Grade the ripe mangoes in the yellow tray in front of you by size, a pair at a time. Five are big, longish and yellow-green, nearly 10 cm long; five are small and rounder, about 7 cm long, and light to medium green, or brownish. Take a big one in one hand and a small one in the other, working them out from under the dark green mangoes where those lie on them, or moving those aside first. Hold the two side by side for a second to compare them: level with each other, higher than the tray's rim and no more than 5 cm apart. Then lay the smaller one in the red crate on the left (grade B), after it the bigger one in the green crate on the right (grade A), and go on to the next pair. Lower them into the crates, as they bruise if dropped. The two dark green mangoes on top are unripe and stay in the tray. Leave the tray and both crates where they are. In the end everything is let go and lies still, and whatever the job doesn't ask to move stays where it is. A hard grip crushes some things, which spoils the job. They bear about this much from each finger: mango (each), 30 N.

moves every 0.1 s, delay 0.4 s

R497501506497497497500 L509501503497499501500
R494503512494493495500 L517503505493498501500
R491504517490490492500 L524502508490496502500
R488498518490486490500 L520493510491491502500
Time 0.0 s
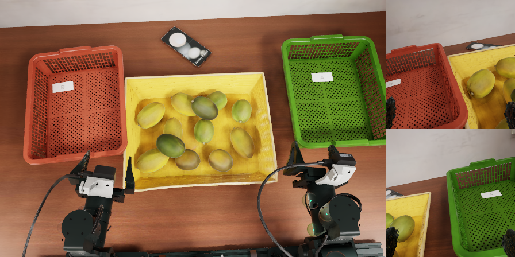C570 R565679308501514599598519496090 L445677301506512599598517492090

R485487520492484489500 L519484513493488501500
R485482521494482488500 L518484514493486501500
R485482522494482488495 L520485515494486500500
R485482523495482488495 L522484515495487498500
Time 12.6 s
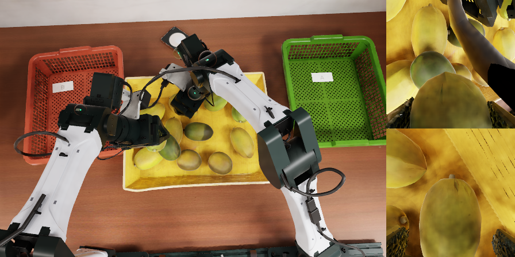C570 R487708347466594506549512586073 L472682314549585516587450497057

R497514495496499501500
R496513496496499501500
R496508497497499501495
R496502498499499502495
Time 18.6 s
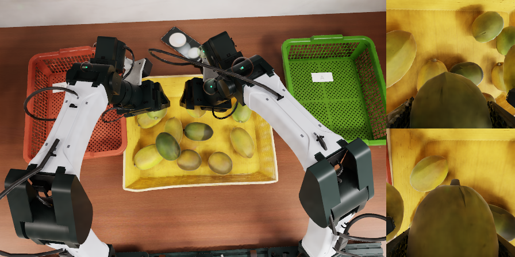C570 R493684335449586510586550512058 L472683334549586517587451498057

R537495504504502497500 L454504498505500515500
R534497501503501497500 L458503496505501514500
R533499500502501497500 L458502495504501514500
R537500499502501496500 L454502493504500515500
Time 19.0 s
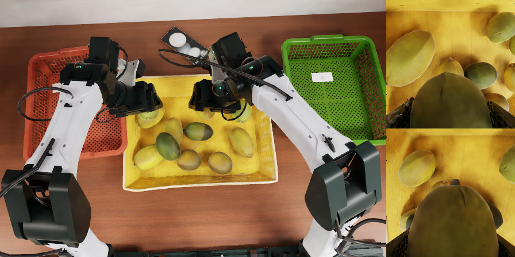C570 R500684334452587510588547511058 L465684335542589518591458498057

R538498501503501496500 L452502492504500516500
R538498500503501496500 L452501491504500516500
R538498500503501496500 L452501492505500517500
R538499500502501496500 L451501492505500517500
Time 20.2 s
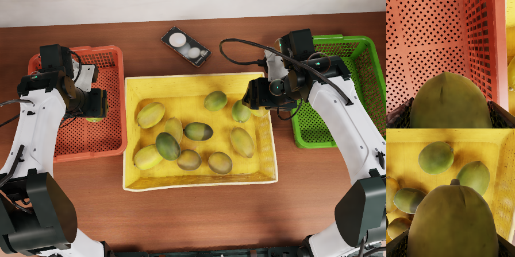C570 R533682335462591518592537510058 L428689336505596528600495499057

R538501498502500496500 L459520482501499517500
R537501497501500496500 L463523482501499517500
R537501497502500496500 L466525482500499517500
R536501498502500496500 L472527482498499513500
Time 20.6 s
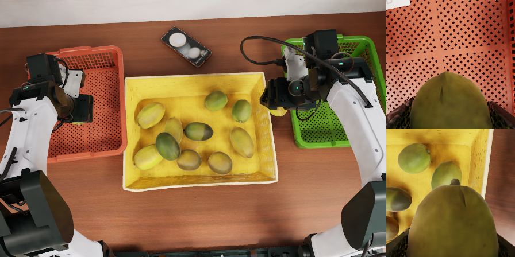C570 R544681335465592521594533510058 L416695336493594532600508500057

R536501498502500496500 L476530483497499509500
R536505498502500496500 L482530484496499506500
R536507499502501496500 L486534482494499504500
R534512498502501496500 L490530482494499503500
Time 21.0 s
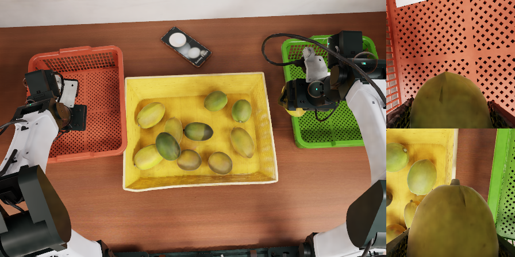C570 R556681335469592523595529510058 L407703335480591536598521501057

R533517499502501496500 L491524484495499503500
R531523497501500496500 L492519485496499503500
R530526496501500496500 L492517485496499503500
R526532494500501496500 L492515485495499503500
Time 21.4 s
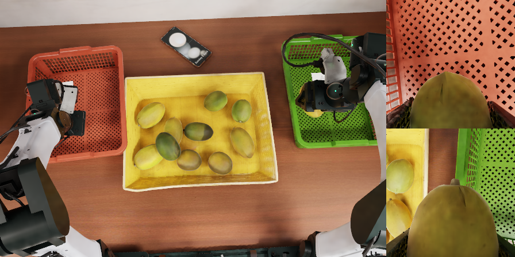C570 R567681335473593525596526509058 L403710334476590537597525501057

R523536493500501497500 L492514485495498503500
R519539492499501497500 L492512485496498503522
R517540492499501497500 L492510486496498503522
R513542492498502498500 L493510484495498502512
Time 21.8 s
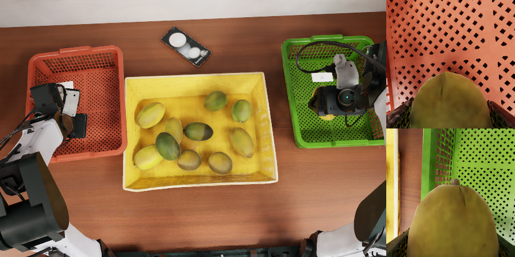C570 R576687335477593529597521510058 L403714334476590538597525500057

R510544491497502498500 L493511484495498502500
R507545491496502499500 L494503485495499502500
R505545491495502501500 L495493489496499502500
R504538492495502501500 L501477489
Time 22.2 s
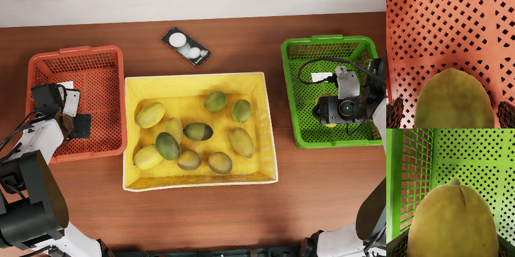C570 R582697335481593532598516510058 L403714335476589538597526501078

R504532493496502501500 L506462489
R504525494496502501500 L506456494503501502500
R504522494496502502500 L510452497506502503500
R503522493496502502500 L518454495505503502500
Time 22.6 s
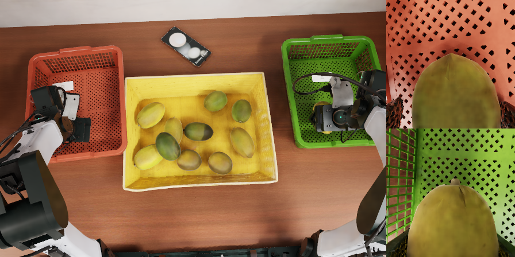C570 R583707334483593533598514510058 L403716331475591532597526500078

R503521494497502502500 L523453494505504502500
R503520493497502502500 L528455496506505502500
R503520493496502502500 L530458497506504502500
R503518493496502502500 L523468500505503501500
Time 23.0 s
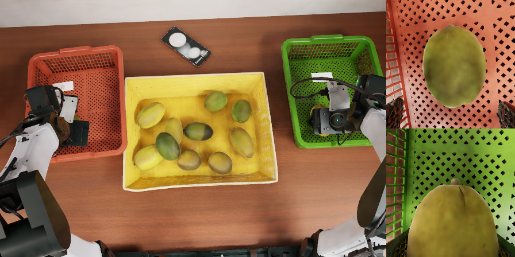C570 R583712334484593533599514510058 L405707325476592530597526498078

R502517494496502502500 L523472503505502501500
R503517494497502502500 L525473505505503501500
R503516494497502502522 L532472506505504501500
R502515493496502502522 L533472509506504501500
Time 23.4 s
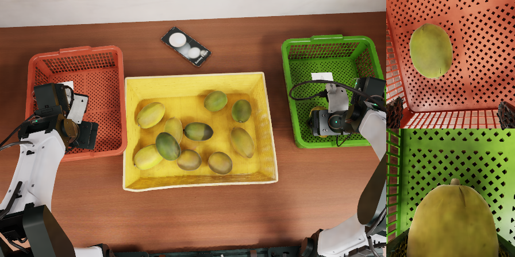C570 R583714334484593533599514510058 L415696322478592532596526491078

R502515492496502502512 L533475510506504501500
R502515492496502502500 L533479510506504500500
R504507494496502502500 L534482510506503500500
R506498497496502502500 L534484511505503500500
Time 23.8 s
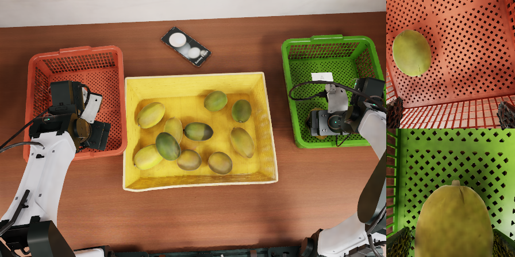C570 R583715334484593533599513510072 L424693321480592532595526484078

R506484495 L535486511504503500500
R509472499 L534489511503503500500
R509466501503495498500 L534493510502503500500
R509460504506490497500 L534494510502504500500
